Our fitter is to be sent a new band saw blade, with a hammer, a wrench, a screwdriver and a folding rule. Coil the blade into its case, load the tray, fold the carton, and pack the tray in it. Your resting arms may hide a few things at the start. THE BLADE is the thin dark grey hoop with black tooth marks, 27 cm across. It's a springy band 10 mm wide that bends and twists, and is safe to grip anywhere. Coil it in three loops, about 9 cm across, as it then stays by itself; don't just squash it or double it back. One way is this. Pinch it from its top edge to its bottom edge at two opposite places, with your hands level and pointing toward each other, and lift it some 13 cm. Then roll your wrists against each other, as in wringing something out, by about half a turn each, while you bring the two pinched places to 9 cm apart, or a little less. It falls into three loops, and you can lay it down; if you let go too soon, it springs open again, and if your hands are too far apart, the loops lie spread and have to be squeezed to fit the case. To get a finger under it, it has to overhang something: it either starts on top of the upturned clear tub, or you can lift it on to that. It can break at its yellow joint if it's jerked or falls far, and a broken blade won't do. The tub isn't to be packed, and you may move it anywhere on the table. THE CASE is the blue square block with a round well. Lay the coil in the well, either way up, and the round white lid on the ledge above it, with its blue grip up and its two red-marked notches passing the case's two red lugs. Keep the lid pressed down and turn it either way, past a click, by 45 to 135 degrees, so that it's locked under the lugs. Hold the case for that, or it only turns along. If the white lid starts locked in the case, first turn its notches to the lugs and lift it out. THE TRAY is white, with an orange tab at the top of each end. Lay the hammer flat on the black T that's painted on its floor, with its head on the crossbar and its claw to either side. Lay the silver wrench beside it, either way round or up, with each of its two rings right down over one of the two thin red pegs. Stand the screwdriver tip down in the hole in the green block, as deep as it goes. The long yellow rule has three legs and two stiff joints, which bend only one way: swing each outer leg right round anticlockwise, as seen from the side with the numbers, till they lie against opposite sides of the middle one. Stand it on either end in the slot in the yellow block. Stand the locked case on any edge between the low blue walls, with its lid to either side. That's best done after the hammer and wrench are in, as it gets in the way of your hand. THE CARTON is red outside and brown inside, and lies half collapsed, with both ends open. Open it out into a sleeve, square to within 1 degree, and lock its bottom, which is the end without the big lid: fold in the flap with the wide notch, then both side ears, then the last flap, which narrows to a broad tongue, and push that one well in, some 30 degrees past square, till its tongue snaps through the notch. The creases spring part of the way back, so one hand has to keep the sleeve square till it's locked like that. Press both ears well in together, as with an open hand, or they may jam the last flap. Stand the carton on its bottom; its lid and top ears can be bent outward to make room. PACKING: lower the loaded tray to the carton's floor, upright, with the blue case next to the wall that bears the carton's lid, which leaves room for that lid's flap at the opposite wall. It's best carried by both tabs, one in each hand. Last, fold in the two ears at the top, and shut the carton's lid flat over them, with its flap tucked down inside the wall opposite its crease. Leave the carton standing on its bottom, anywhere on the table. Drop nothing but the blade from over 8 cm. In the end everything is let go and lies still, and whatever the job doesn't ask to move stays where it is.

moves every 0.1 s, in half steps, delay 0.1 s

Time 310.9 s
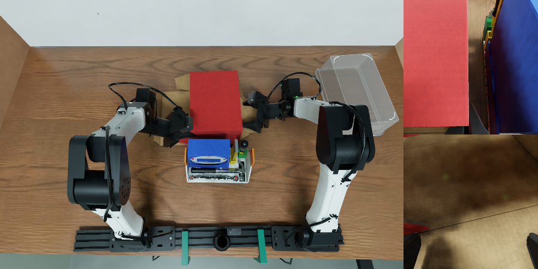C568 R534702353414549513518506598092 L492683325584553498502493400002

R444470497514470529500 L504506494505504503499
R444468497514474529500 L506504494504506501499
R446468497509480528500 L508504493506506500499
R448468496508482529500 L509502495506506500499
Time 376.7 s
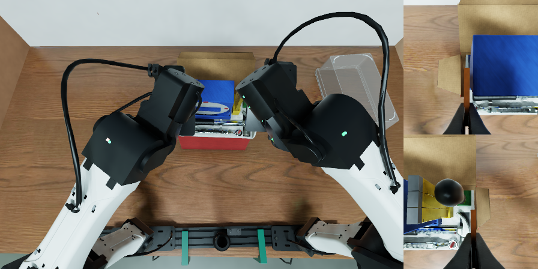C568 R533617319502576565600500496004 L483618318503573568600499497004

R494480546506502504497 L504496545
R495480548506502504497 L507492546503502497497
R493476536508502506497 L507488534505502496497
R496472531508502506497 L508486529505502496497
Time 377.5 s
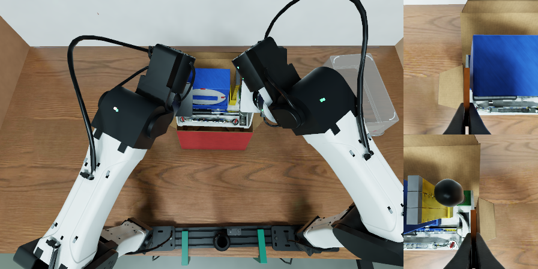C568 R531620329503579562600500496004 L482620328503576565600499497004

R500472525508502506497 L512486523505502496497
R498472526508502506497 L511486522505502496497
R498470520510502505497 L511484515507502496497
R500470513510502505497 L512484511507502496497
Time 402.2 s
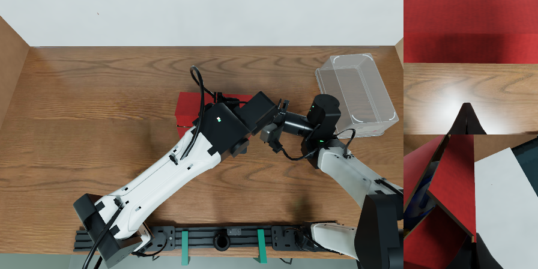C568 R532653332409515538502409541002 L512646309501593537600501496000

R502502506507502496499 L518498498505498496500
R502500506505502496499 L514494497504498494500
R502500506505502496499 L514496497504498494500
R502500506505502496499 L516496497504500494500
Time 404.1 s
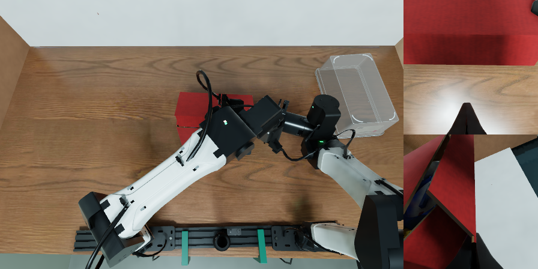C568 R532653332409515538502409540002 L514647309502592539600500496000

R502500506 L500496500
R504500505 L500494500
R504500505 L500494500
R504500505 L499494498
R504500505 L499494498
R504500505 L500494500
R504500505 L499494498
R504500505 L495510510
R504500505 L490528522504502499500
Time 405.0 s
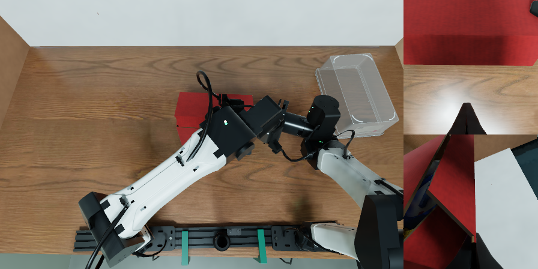C568 R532654332409515538502408540002 L515647309502592539600499496000

R504500505 L485538526
R504500505 L477536527
R504500505 L481526525
R501500504 L486522521
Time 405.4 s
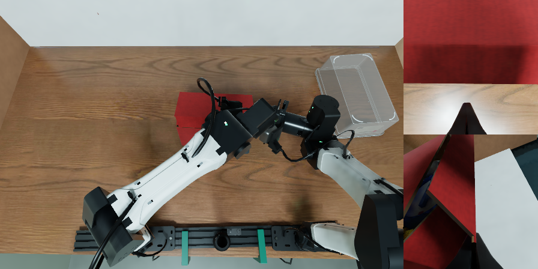C568 R532654332409515538502408539002 L515655312502592540600499496000

R501500502 L491512524506502498500
R499500498498498501499 L491508530506502498500
R499500498 L492502534508500497500
R499502496 L492502539508500499500
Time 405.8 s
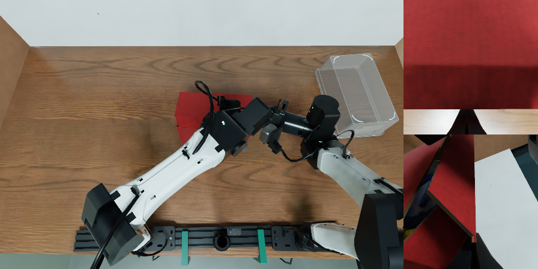C568 R532654332409515538501408538002 L515658316504591542600498496000

R498502494496498499499 L490506541506498500500
R498502494494498502499 L491504549508498499500
R497502492494496502499 L491502549508496499500
R497502491492496503499 L489502554511496501500
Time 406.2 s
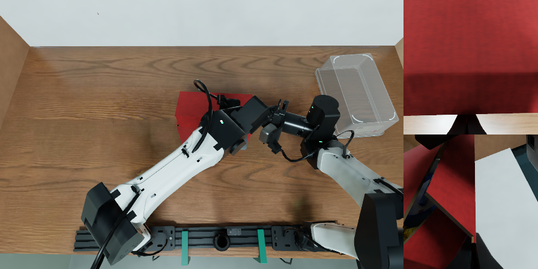C568 R532654332409515539501407538002 L515659317506591542600496494000

R493502485492492503499 L489500556511494503500
R492502484492492503499 L488498559513494502500
R492502482492490503499 L487494563513492502500
R490502482491490503499 L487488563515492501500
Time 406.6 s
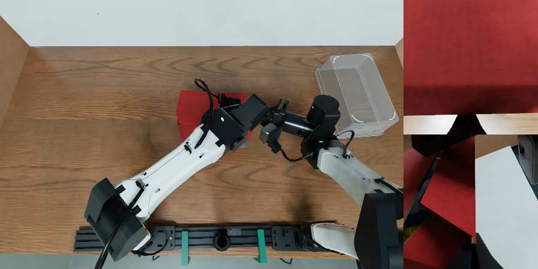C568 R532654333410515540501407537002 L516662319506591541600497494000

R489500480493490504499 L488482565516492499500
R489502480493490504499 L489478561516492499500
R489504480491490503499 L487474555516494499500
R489502480491490503499 L488474552516492499500
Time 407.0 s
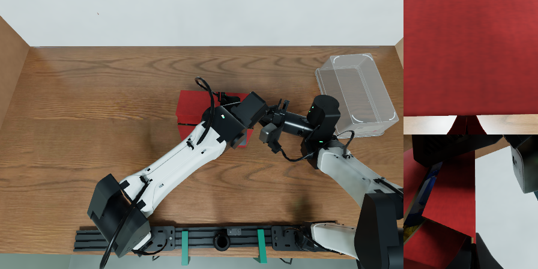C568 R532654333410515540501407537002 L516663321505591541600497494000

R489502480491490503499 L488474552516492499500
R489502480491490505499 L488474552516492499500
R489502480491490505499 L488474552516492499500
R489502480491490503499 L488472552516492499500
R489502480491490503499 L488472552516492499500
R489502480491490505499 L488474552516492499500
R489502480491490505499 L488474552516492499500
R489504480491490503499 L488472552516492499500
R489504480491490503499 L488474552516492499500
R489502480491490505499 L488474552516492499500
R490496482483490506499 L487464544516492499500
R491490486472490505499 L487454536516492499500
R490482489466490507499 L486444540516492499500
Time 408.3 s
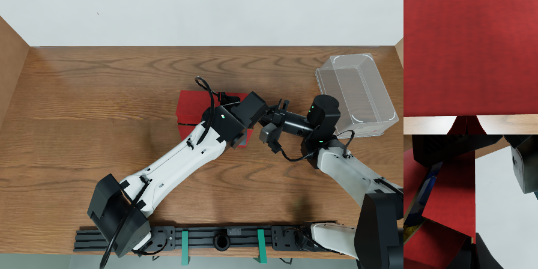C568 R532654333410516540500408538002 L516663321505591542600497494000

R490480489465492508499 L487436542516492499500
R491486486472492509499 L489444542516492499500
R492490482480492509499 L490456539515494499500
R492494482484492508499 L490466546515494499500
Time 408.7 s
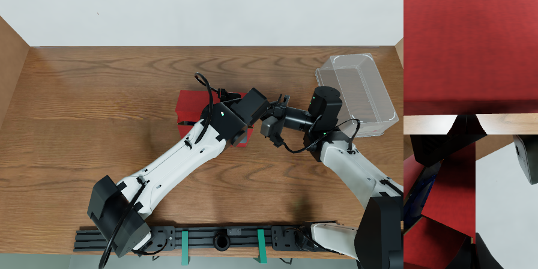C568 R532652334409520538500412547003 L516659322505590543600497494000

R490494482484492508499 L490468554515494499500
R492494482484492508499 L490472560514494497500
R492494482486492509499 L490474564514494497500
R491494480486492509499 L490472564514494497500
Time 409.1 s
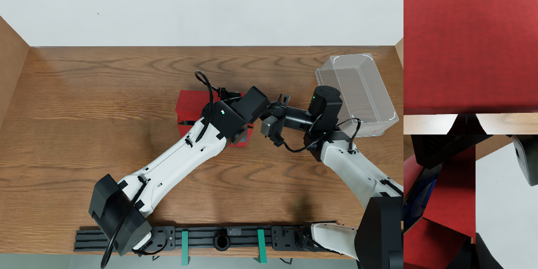C568 R532652334410520537500412548003 L516660322505591542600497494000

R491496480484492508499 L490472564516492499500
R491496480484492508499 L490472566516492499500
R489496480486492509499 L490470564516492499500
R489494480486492509499 L490470560516494499500
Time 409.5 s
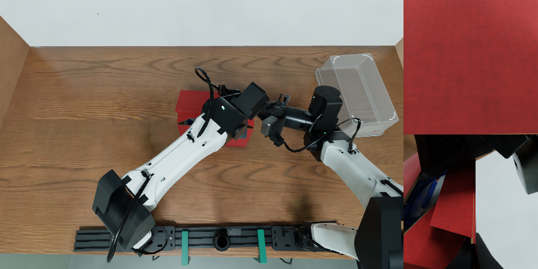C568 R532652334410520537501413548003 L516660325505591541600497494000

R491496480484492508499 L489468556516494499500
R491496480485492507499 L490468552516494499500
R491496480485492507499 L490468552516494497500
R489496480486492509499 L489468550516494497500
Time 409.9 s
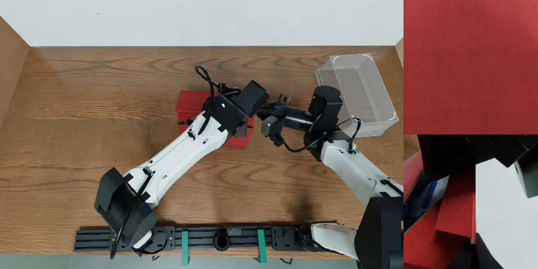C568 R532652334410520537501413549003 L516661326505591541600498494000

R489494480486492509499 L489468550516494497500
R491496480485492507499 L489468550516492497500
R491498480485492507499 L489468550516492497500
R491496480485492507499 L489468550516492497500
R489496480486492509499 L489468550516492497500
R489496480486492509499 L489468550516492497500
R491496480485492507499 L489468550516492497500
R491498480485492507499 L489468550516492499500
R491496480485492507499 L489468550516494499500
R489496480486492509499 L489468550516494497500
R489494480486492509499 L489468550516492497500
R491496480485492507499 L489468550516492497500
R491496480485492507499 L489468550516492497500
R489496480485492507499 L489468550516492497500
R489496480486492509499 L489468550516492497500
R489496480486492509499 L489468550516492499500
R491496480485492507499 L489468550516492499500
R491498480485492507499 L489468550516492497500
R491496480485492507499 L489468548516494497500
R489496480486492509499 L489468548516494499500
R489494480488492508499 L489468548516492499500
R491498480485492507499 L489470548516492497500
R491498480485492507499 L489468550516492497500
R489496480485492507499 L489470548516492499500
R491500478492492507499 L489470544516492499500
R491502478496492508499 L489470537516492499500
R490510476502490506499 L487470532516492497500
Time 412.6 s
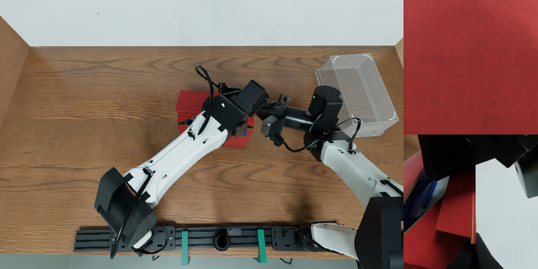C568 R532652334410520538501412548003 L516661326505591542600497494000

R489516474508490506499 L487472525516492499500
R489522472512490504499 L488472521516492499500
R491526472511490503499 L487470517516492497500
R488530470513488500499 L487468517516492497500
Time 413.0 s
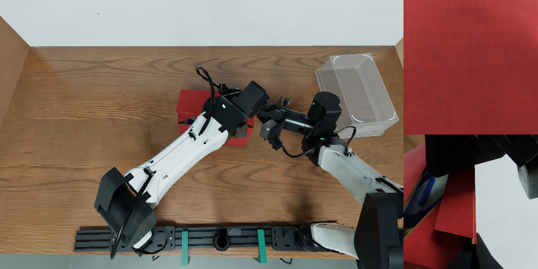C568 R533653334410516541502408540002 L516661326504591542600498494000

R488534470513488500499 L486468515514492497500
R488538470513488500499 L486470515514492497500
R488540470510488499499 L485470518514492497500
R487534473504488499499 L485468520514492497500
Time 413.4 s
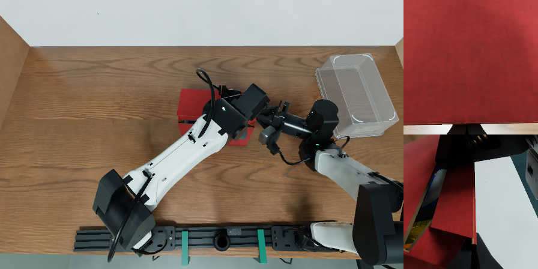C568 R533656333410511542501404528002 L516661325504590542600498494000

R487536473500488500499 L486466521514492497500
R488538470500488500499 L488466521514494497500
R488540470497488499499 L488466521513494496500
R488540470494488500499 L488466521515494495500
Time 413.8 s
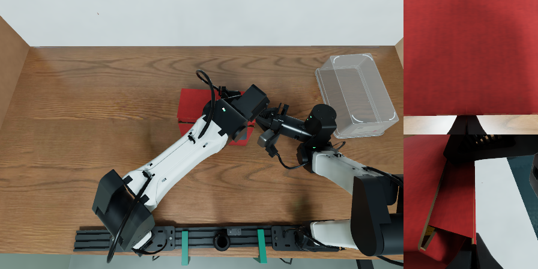C568 R533658333410508543500402520002 L516662324504591542600498494000

R488544470494488500499 L488466521515494495500
R488542470491488499499 L488464521516492497500
R488538470487488500499 L488464521514492497500
R488536470484490501499 L489464523514494497500
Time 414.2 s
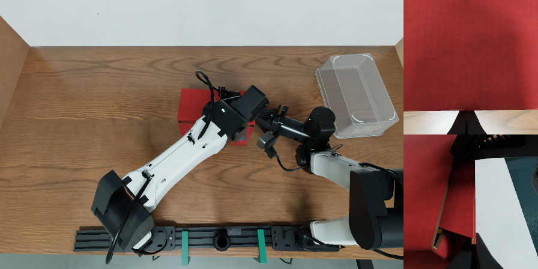C568 R533659333410507543500401515002 L516662324504590542600498494000

R488536470484490501499 L489464523514494497500
R488534470483490499499 L489464523514494497500
R486534471481488500499 L489464523514494497500
R486532471484488501499 L489464523514494497500
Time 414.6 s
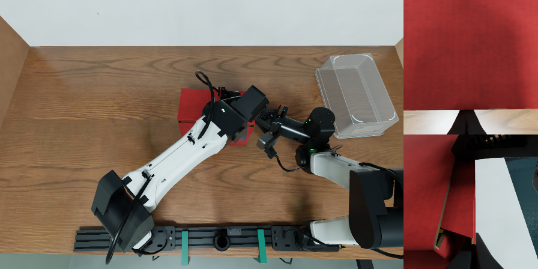C568 R533659333410507543499401514002 L516662324504591542600498494000

R487532473484490501499 L490464522514494497500
R487532473482490502499 L490464522514494497500
R488532470482490502499 L490464522514494497500
R489532472482490502499 L490464522514494497500
R486534471482490502499 L490464522514494497500
R486534471482490502499 L490464522514494497500
R491530478484492501499 L488468508510496499500
R495528485485496501499 L483470493506498500500
R499524490487500500499 L481474481503500501500
